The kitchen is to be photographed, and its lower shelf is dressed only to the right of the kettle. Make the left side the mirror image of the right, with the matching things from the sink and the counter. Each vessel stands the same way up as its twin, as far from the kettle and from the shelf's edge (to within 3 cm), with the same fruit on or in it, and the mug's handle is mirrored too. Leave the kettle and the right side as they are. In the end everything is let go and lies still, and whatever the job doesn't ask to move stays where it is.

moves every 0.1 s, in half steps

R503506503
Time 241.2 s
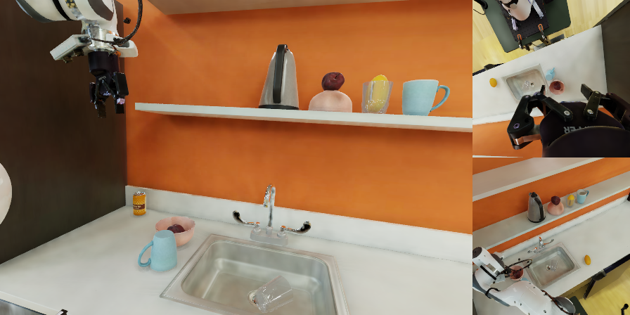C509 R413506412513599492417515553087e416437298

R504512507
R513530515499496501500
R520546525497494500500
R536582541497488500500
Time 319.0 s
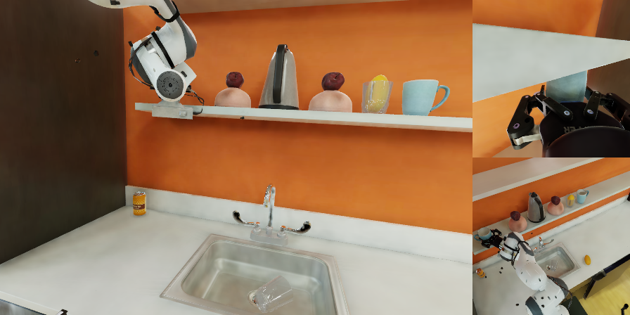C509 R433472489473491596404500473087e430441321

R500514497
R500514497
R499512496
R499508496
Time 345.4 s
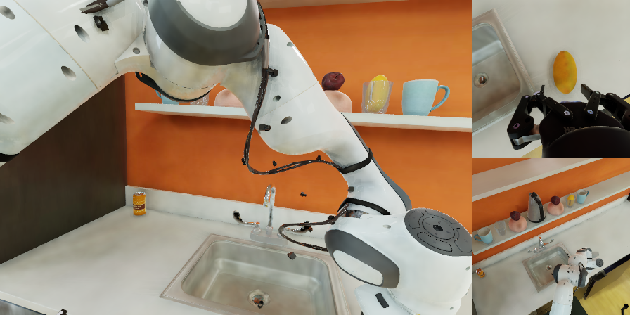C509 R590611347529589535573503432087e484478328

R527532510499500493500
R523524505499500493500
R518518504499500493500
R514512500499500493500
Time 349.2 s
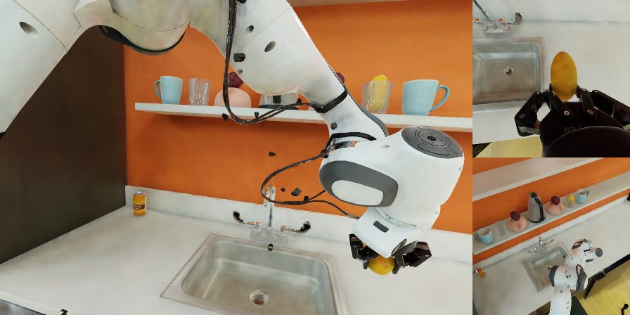C509 R583577369522585549596490474052e471461324

R392360573500426483490
R390362575500426480490
R389364573501426476490
R388366572503424475490
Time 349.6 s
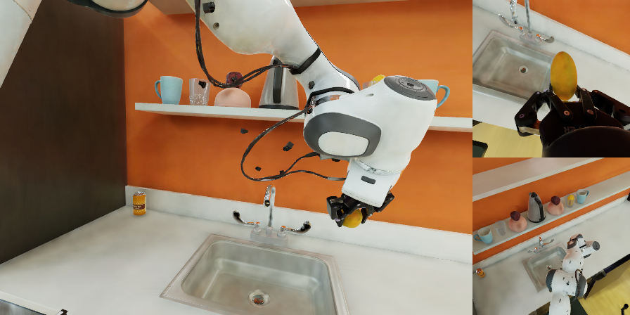C509 R571557383513582556597478510052e461451319

R388368566501426473490
R389370562500426469490
R389370562500426466490
R387372561500428463490
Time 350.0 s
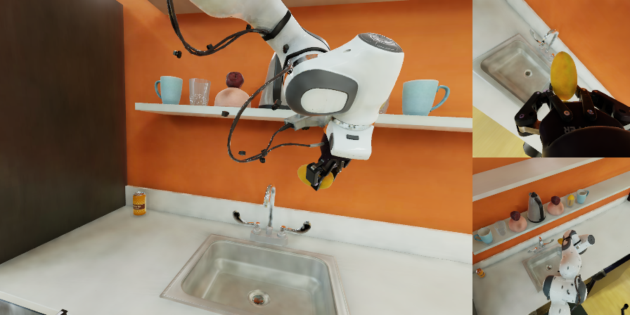C509 R557537397506579561581461544052e451444314

R387374558500428463490
R387376555500430460490
R389378551500430458490
R390380549500432455490
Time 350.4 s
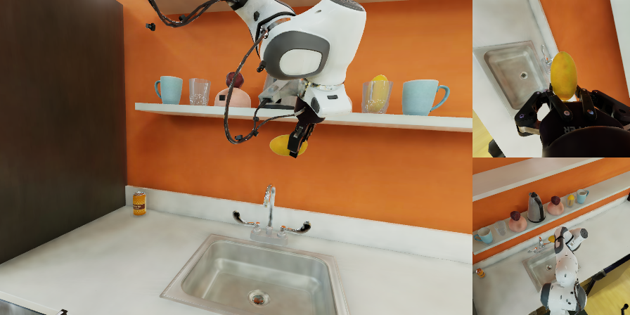C509 R542517409501577563550445567052e442440308

R389380548498434453490
R390382546499434452490
R392382545499436449490
R394382545501438448490
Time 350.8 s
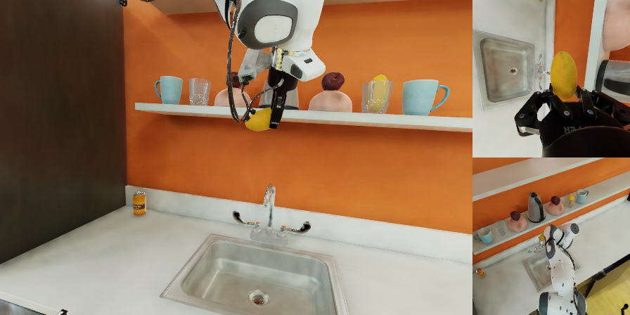C509 R525499421500575566509435575052e434438303

R397382545501440445490
R400380548502442443490
R403380548504444442490
R406380550505446441490
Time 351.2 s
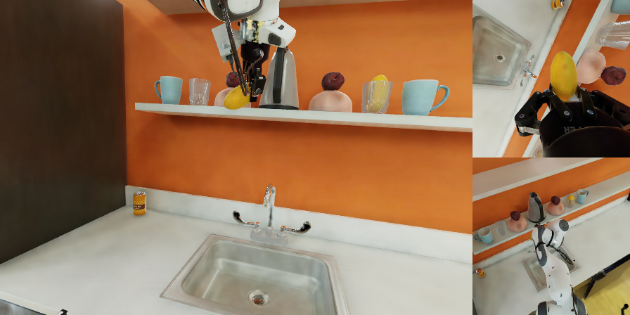C509 R508480430500573568468435569052e427437298

R409382553508448438490
R410382555508448435490
R410384558508450435490
R410386560511452435490
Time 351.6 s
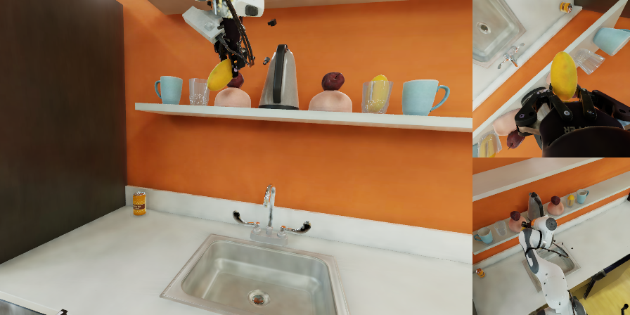C509 R491462440502568573432447551052e423436295

R410386566512456433490
R412388570512456433490
R413394577513458435490
R416398586515460436490
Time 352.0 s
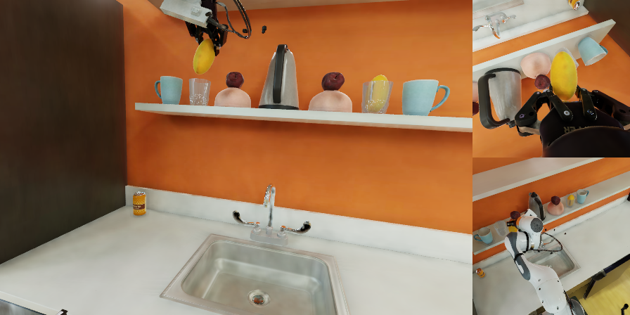C509 R473445451505560580409470528052e421436295

R430416597514466440490
R445434608514472446490
R470462613509480459490
R488482615508486469490
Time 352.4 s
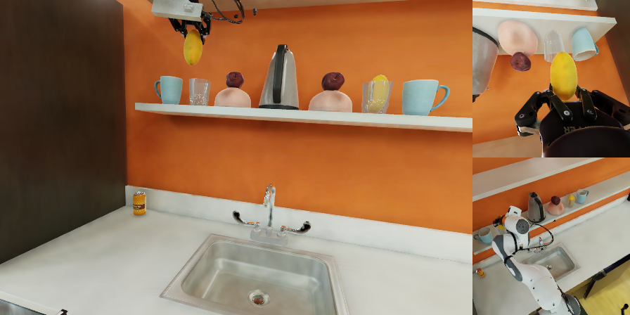C509 R461436464506552585401492512052e423437302

R510500607503492480490
R522510600501496487490
R528512583501500493490
R529510570
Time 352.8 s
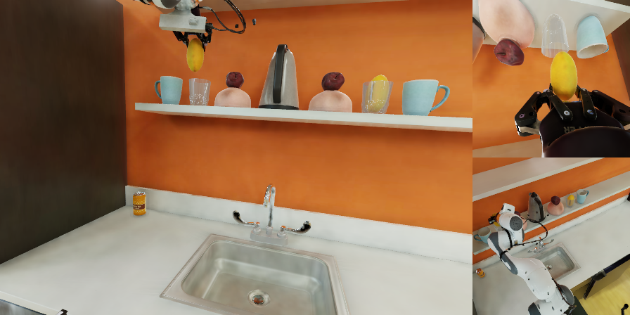C509 R461439477506551586400497508052e426439312

R526506553
R522502541500504497490
R519496527
R516492518
